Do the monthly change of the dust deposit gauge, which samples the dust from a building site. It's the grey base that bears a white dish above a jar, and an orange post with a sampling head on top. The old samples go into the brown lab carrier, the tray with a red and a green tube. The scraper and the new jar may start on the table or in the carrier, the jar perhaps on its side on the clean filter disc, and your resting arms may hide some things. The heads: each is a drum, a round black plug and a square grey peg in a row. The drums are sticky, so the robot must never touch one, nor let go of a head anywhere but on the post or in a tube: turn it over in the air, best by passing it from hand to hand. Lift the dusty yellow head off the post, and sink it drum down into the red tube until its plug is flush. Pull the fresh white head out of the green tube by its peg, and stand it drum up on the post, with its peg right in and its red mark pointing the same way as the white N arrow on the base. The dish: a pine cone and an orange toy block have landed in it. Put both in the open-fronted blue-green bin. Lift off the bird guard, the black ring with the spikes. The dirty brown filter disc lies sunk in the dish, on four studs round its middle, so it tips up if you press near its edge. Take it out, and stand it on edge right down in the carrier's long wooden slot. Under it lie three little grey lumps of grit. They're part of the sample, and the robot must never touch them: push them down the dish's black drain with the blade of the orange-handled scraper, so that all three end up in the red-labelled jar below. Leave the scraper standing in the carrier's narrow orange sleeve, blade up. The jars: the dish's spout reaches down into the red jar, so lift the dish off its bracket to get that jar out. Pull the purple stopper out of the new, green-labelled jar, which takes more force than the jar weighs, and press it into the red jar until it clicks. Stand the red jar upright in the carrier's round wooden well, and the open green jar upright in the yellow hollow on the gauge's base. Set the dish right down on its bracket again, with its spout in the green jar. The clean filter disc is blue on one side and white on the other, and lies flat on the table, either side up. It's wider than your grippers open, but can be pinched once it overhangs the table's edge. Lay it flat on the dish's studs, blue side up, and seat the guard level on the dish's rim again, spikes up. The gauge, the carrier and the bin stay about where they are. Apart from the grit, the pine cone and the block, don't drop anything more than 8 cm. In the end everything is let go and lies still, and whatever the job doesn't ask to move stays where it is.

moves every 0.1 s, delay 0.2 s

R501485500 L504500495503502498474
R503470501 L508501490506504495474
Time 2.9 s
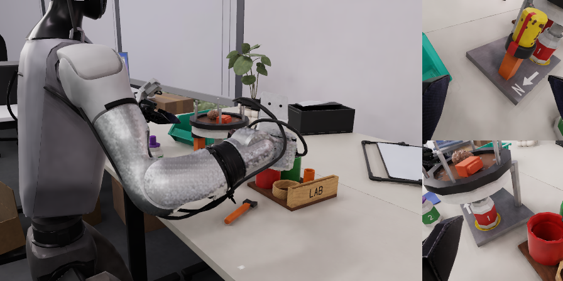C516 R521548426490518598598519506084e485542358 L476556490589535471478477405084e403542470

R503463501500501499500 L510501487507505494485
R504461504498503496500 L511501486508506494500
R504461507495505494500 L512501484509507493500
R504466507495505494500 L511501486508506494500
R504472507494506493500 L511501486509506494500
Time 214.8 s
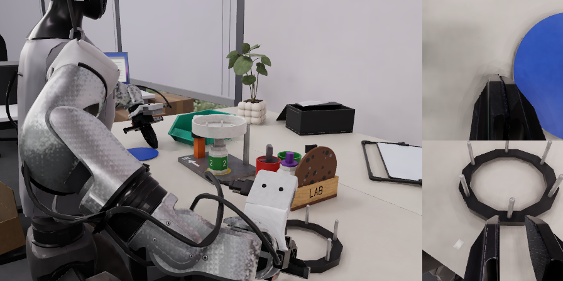C516 R525568361542549577588499453021e466522333 L459578503543582463435500424000e419517486

L493500490
L491500485
L491501483
L491502482
L490502483
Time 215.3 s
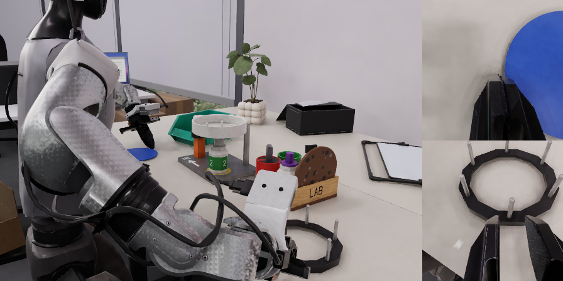C516 R525568361542549577588499453021e466522333 L457577500543582463435500424000e415514486

L491502483
L491501483
L490501483
L490501483
L493502488
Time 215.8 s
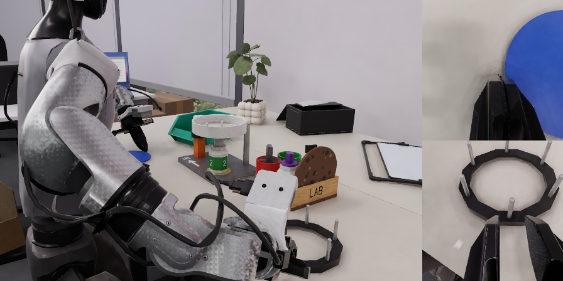C516 R525568361542549577588499453021e466522333 L452578494543582463436500424000e411509485

L494501488
L494501489
L493501488
L495502492
L495501493
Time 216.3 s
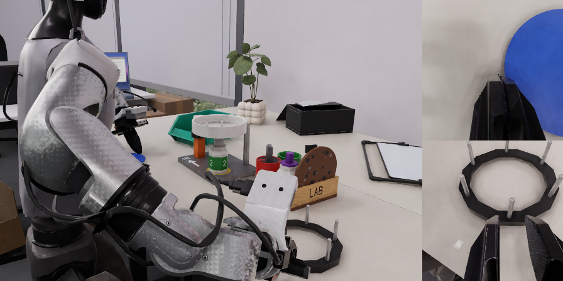C516 R525568361542549577588499453021e466522333 L450578489543582463436500423000e408507484

L495501493
L494501491
L493501490
L495501492
L497501495
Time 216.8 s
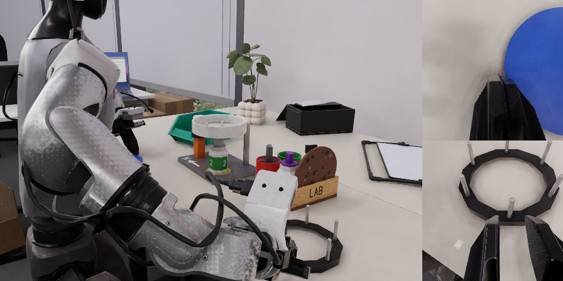C516 R525568361542549577588499453021e466522333 L448578487544582464436500423000e407505484

L498502497
L498501497
L498501497
L498501497
L498501499
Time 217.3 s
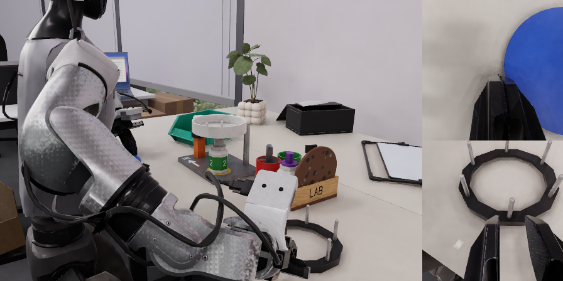C516 R525568361542549577588499453021e466522333 L448578486543582463435500424000e407505483

hold
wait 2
L502494501497498495500
L505488502494495492500
L506485504492489488500
L506484504492485486500
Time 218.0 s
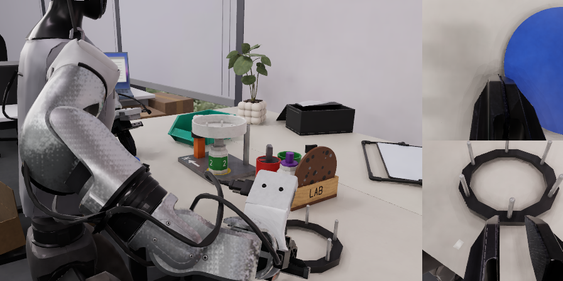C516 R525568361542549577588499453021e466522333 L447577485546580461436499423000e406505483

L504485504492483485500
L505484504492483484500
L505486501495485482500
L504488498499487480500
L503491493503490479500
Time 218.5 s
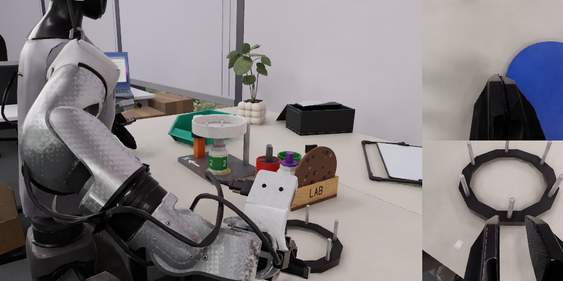C516 R525568361542549577588499453021e466522333 L448571485569563465454500411000e405506483

L503492490505492478500
L499493487506493479524
L497493487507492479524
L494493485508491481518
L493492484509491482500
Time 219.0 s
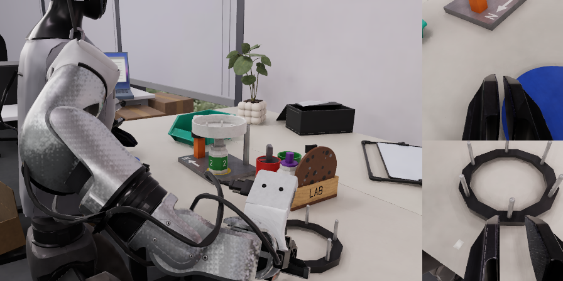C516 R525568361542549577588499453021e466522333 L449569482589541481472519406021e403512482

L490492483510489484500
L489493483511488484500
L487493482513487487500
L484493483515486490500
L481495484516485496500
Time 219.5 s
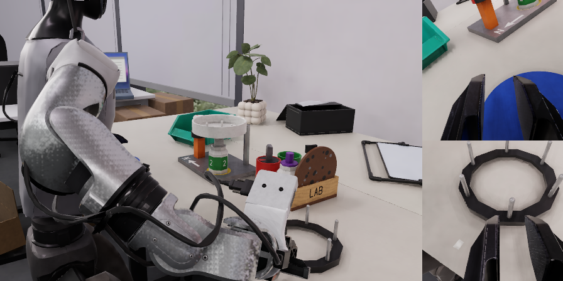C516 R525568361542549577588499453021e466522333 L443567476598521505497536407023e397517478

L479497483516485500500e478500483
L477500485516486504500e478498482
L479500488517486506500
L483501490519489507500
L481504488517489510500
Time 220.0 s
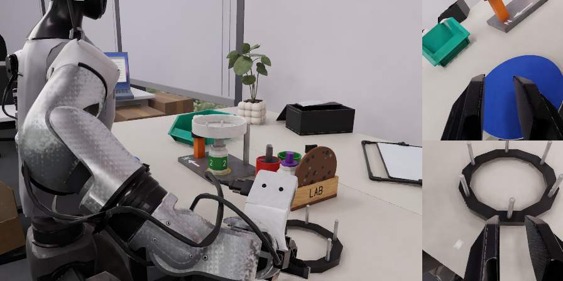C516 R525568361542549577588499453021e466522333 L432567470592519533516560421023e388518471

L481505488517491511500
L482506489517492511500e480501474
L485508489518493511500e479503470
L489508491520494511500
L493508493521497510500
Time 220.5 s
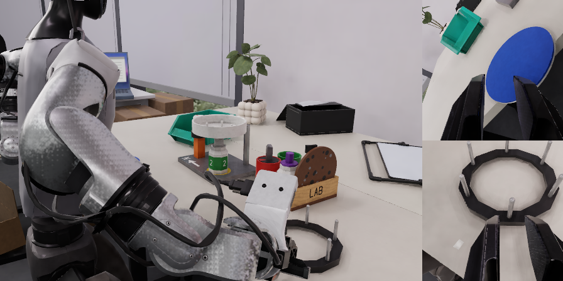C516 R525568361542549577588499453021e466522333 L425569466584522550516578440023e383519465

L491510491520497511500
L493511490520498511500e490511468
L496511490521498510500e492513466
L499511491520500508500
L501510493518501506500
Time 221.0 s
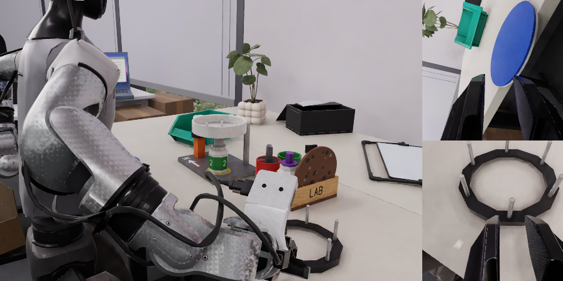C516 R525568361542549577588499453021e466522333 L423573464578514561508595468023e378524454

L501509492514501505500
L501507492511501503500
L502507492510501503500e502510481
L502507492510501502500e502510479
L502507492510501503500
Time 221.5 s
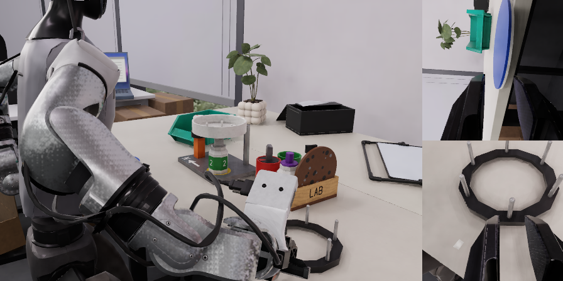C516 R525568361542549577588499453021e466522333 L425576464578503562503600491023e379531446

L501505494506502503500
L500502494502501502500
L498500494
L498500494
L498501494
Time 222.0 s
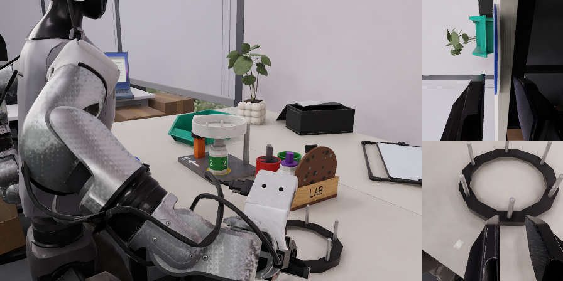C516 R525568361542549577588499453021e466522333 L426578463579499561501600501023e380534442

L498501494
L499500495
L499500497
L500500498
hold
hold
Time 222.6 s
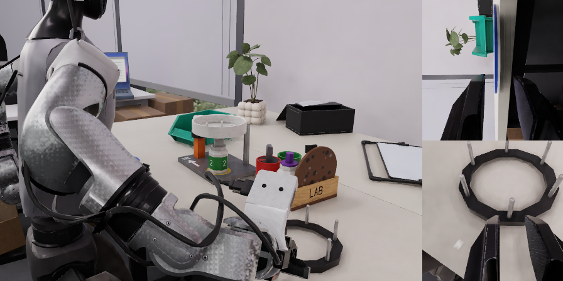C516 R525568361542549577588499453021e466522334 L426578463579500562500600501023e380534441

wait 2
R503503505 L506500504
R506506509 L510500508
R506509511 L512499510
R502508507 L508499508
R501508505499501502500 L507499507
R501507506 L507500507
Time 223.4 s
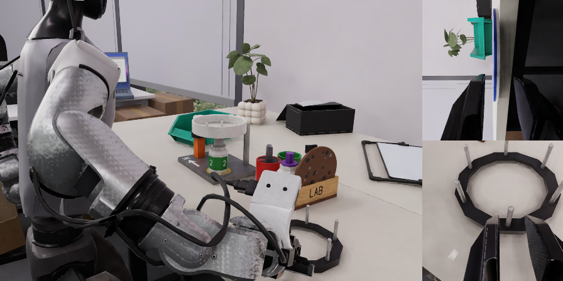C516 R527569363542548577588499453021e467523334 L429578464579500561500600499023e380534442

R502506508 L507499508500500499500e500501497
R503506508 L507499509e500501497
R502506507 L508498508
R502506506 L507498507
R500505503 L505498506
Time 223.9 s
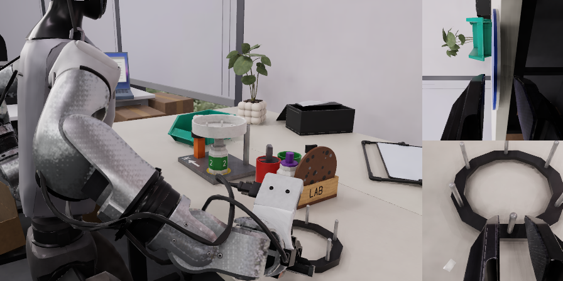C516 R528571366542549576588499452021e468524335 L431578466579501562500600498023e380535442

R500503502 L503499505
R499502500 L502499504
L501499503
R500501500500500501479 L501499503501500500477
R500501501500500501479 L501499503501500500477
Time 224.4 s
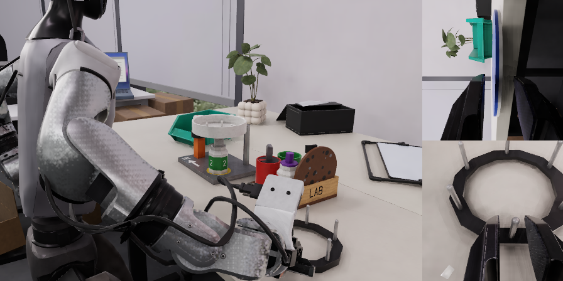C516 R528572367542549576588500452021e469525335 L432578466579501561501600498023e380535442

R500501500500500501490 L501499502501500500488
hold
hold
hold
hold
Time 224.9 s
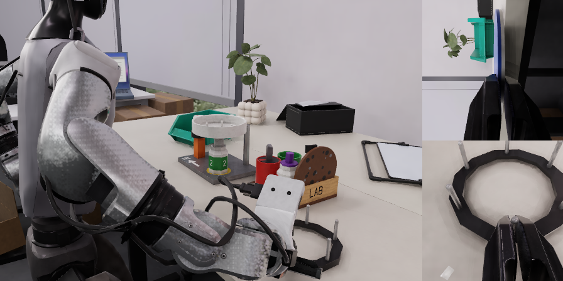C516 R528572367542550576588500452005e468523334 L433577467579500561500600499005e379533443

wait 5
R499486501 L500485501
R499472501 L501470502499500499496
R496467510503496497496 L508460508499499495496
R496468519506493493496 L517458514500498490496
R496475519507492492496 L517466515500497490496
R495477521506490493496 L518468515499498491496
R494478523507489495496 L521468516498499491496
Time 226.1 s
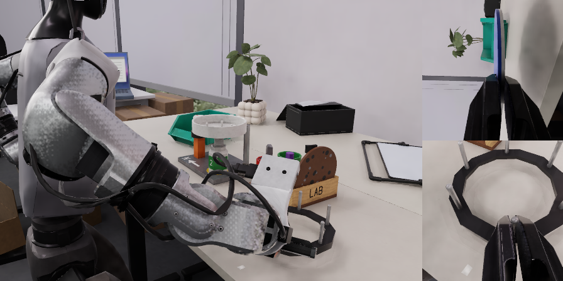C516 R525564369537549579590501456005e468517333 L436565470579498562505600497005e377528445

R492477527507487496496 L524465517498500490496
R495481520506490496496 L517474513498499491496
R496481521506490497496 L521476511498501491496
R496480523507489497496 L527476510498504491496
R495477528507486498496 L534471510498506490496
